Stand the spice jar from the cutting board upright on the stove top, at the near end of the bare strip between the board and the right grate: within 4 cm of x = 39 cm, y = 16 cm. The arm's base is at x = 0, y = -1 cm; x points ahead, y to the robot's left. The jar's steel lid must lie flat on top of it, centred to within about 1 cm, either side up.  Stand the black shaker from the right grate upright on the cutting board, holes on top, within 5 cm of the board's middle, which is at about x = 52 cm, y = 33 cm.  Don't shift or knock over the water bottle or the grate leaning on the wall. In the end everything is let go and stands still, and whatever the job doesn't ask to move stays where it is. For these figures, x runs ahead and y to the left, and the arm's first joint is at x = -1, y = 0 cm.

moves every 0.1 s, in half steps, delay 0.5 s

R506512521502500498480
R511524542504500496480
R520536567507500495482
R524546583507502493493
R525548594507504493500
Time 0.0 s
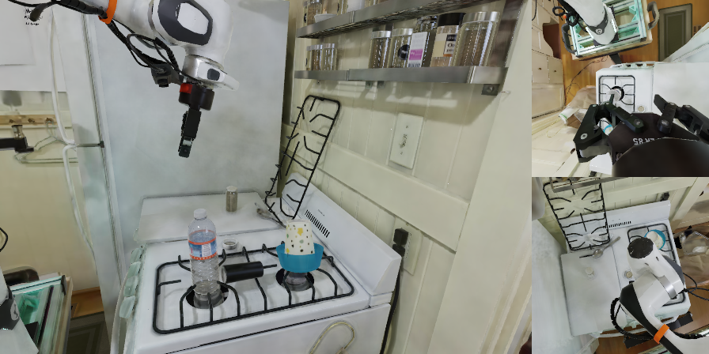C519 R455550411479595477470516594087e384464346

R527546598507504493500
R531544600509504493500
R535542599509504493500
R530528574505504495500
R530528574505502493500
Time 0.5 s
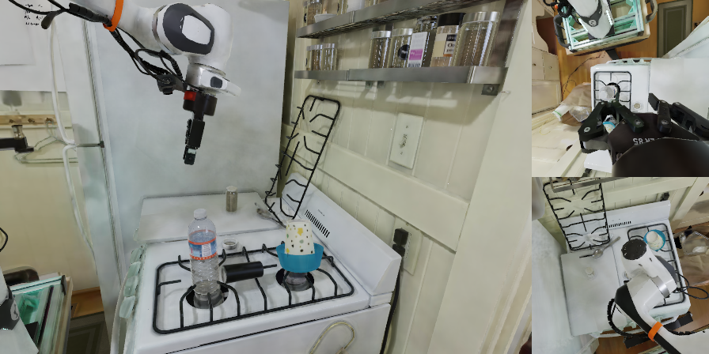C519 R458556420482596480469514594067e388464349

R531530580505502491500
R534536591507502491500
R526528573505502493500
R529532576505502493500
R533534580505504493500
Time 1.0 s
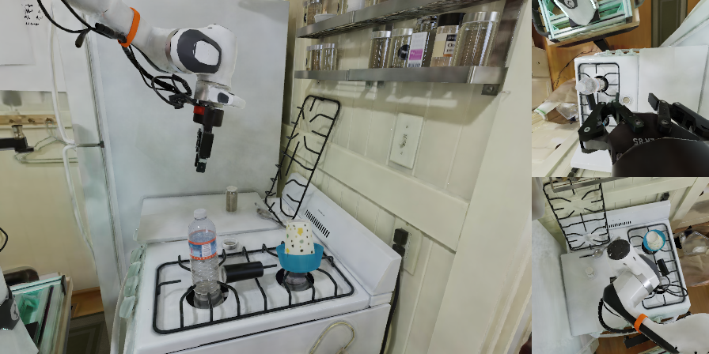C519 R461564433484597485471510595067e396466355

R536538591507504491500
R528528574505504493500
R527532578505502493500
R531532582505502493500
R533538593507502491500
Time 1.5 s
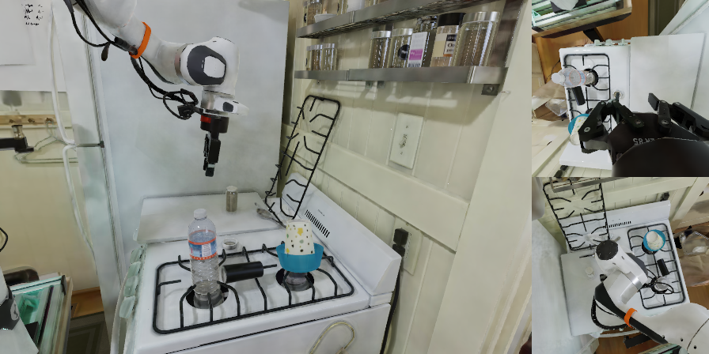C519 R464570445488599488471508595067e403468361

R527530576505504493500
R529534578505504493500
R532534584507504493500
R534534589507504491500
R530528574507502493500
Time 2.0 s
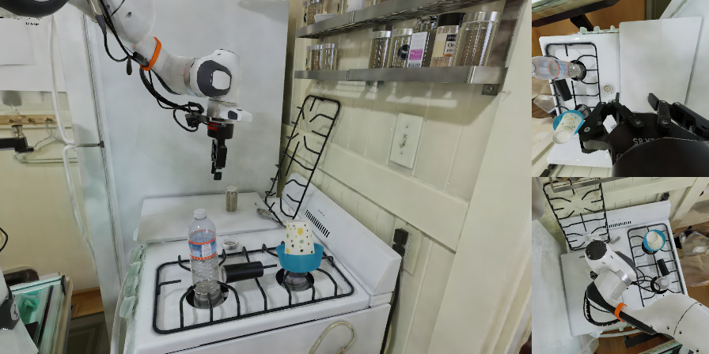C519 R468577457491599492472505596067e411472367

R526526568505502493500
R527522560505502493500
R526518555505504493500
R524516549505504495500
R523512543503504494500
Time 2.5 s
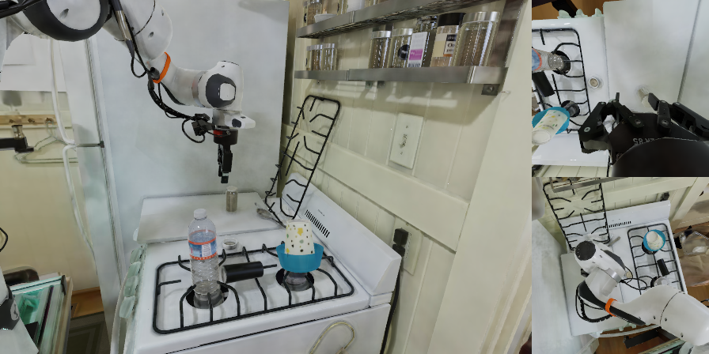C519 R471584470495600495472503596067e417478374

R522508535503502494500
R520506533503502494500
R519506530503502494500
R519506530503504494500
R519508530503504494500
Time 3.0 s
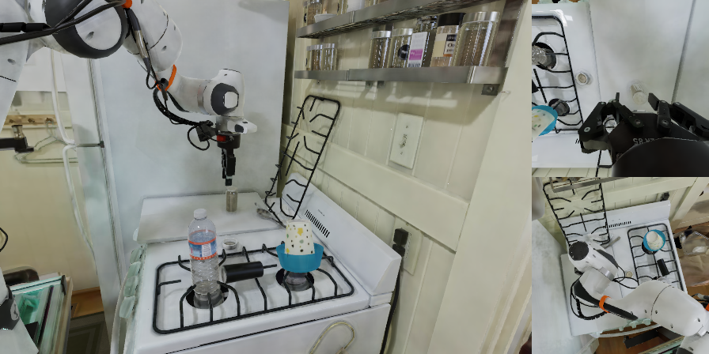C519 R473589478496600498473501596067e421483379

R519506528501504494500
R518504522501502494500
R516500518501502494500
R514498516501502494500
R514496514501502494500
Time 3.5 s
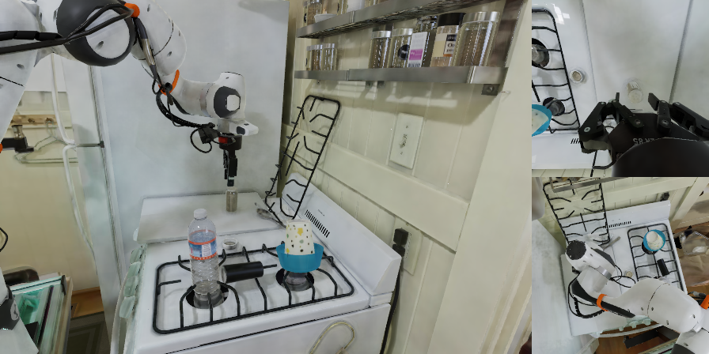C519 R474590482497600499473500596067e423485381

R515496512501504494500
R511498511
R507500507
R504502504
hold
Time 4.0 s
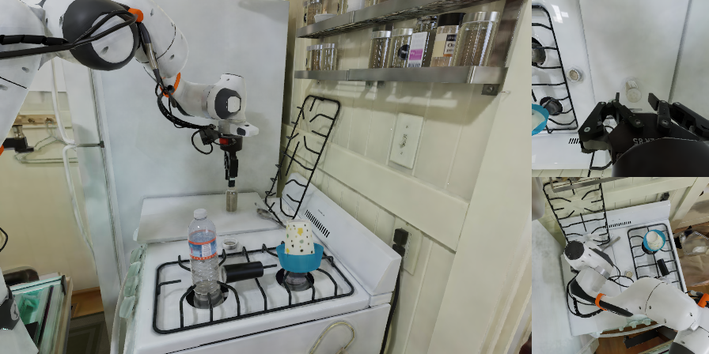C519 R475591483498600499473500596067e423486382

hold
hold
hold
hold
R498518500
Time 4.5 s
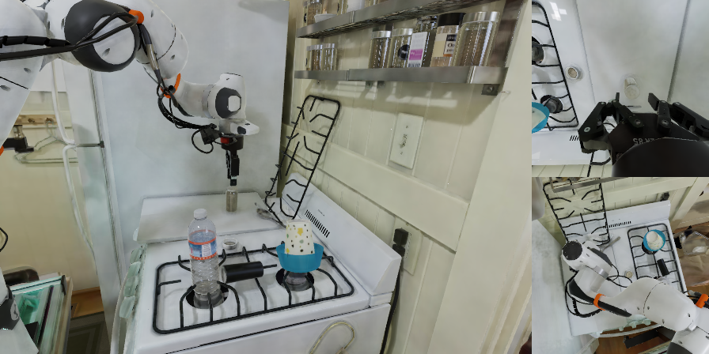C519 R477591485500600500474500597067e423487384

R500540500
R498554500
R498560500
R496554498
R496536496
R497526494
R497520494
R495520493
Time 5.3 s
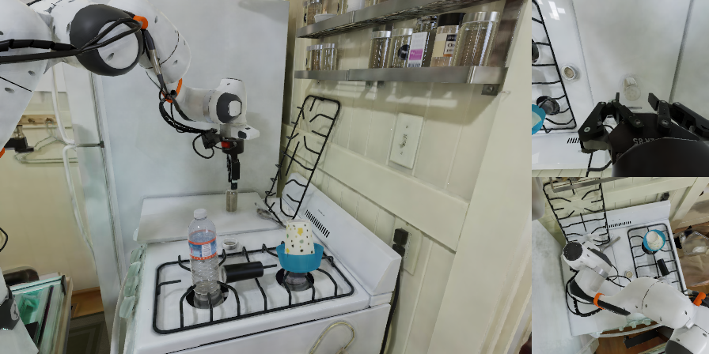C519 R477595485500600500474500597067e424489385

R495522491
R495518491
R495518491
R495518491
R493514491
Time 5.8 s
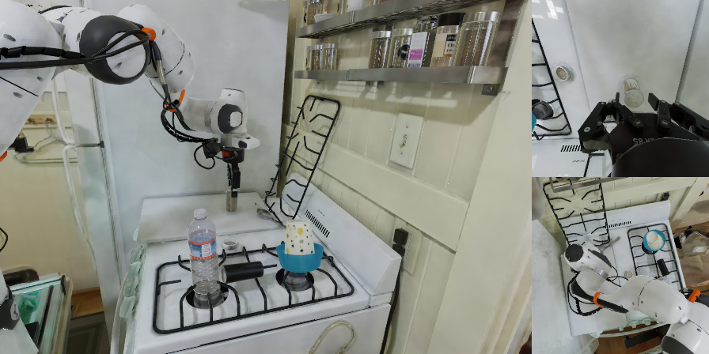C519 R477603486500600500474500597067e426492387

R493510491
R493506489
R495504489
R495502489
R495500489500500500460
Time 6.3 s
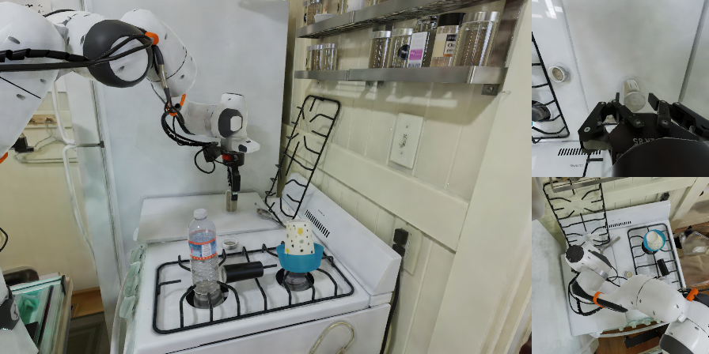C519 R477606486500600500474500597067e427493388

R495498491500500500460
R497496492500500500460
R497492494500500500460
R499492494500500500460
R498492496500500500460
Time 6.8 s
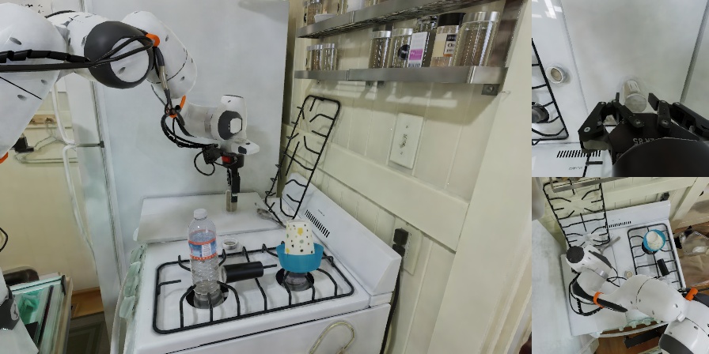C519 R477607486500600500474500597064e427493388

R500494498500500500460
hold
hold
hold
hold
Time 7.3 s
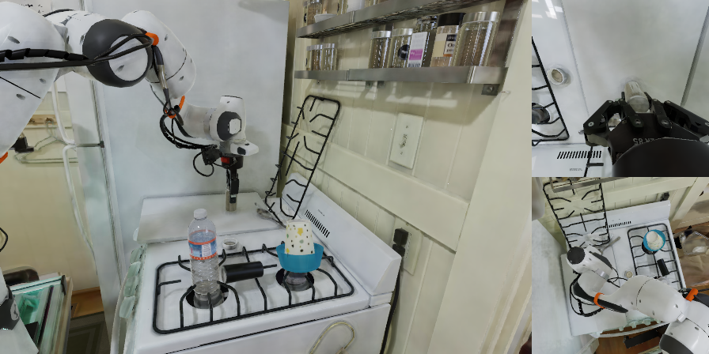C519 R477607485500600500474500597044e427493387

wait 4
R496478496
R493456489
R482446464
R467444436
R457450418
R451464406
R447478401
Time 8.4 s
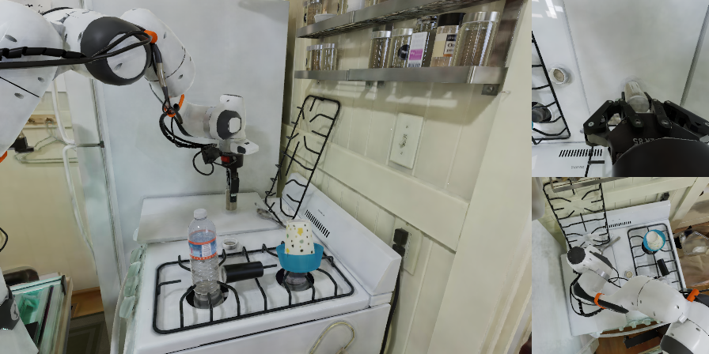C519 R477605485501600500474500597044e425490386

R447488399
R459494425504494502490
R458494427504494502490
R459494425504496500490
R453494418504496500490
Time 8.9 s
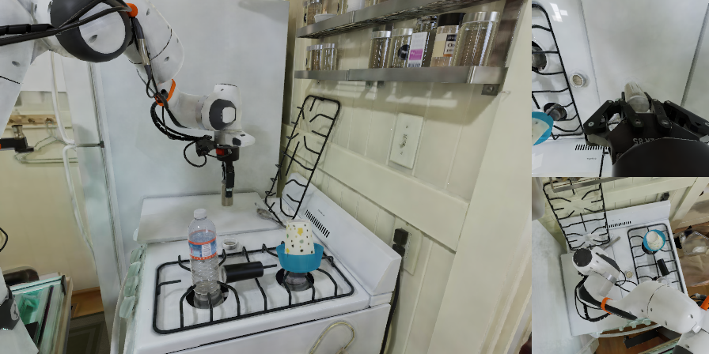C519 R473597473500600498476502597044e420482378

R463492437504496500490
R462490433504494500490
R462490429504494500490
R457492420504494500490
R467492440504494498490
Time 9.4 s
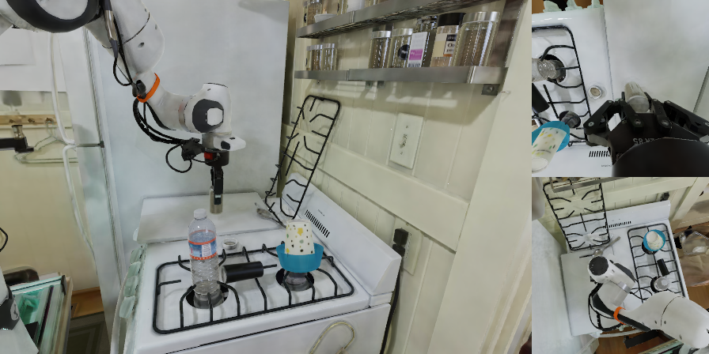C519 R466598458500600498476502597044e413474370

R465492437504494498490
R462492433504496498490
R459494423504496498490
R469492442504494498490
R472504446504494498490
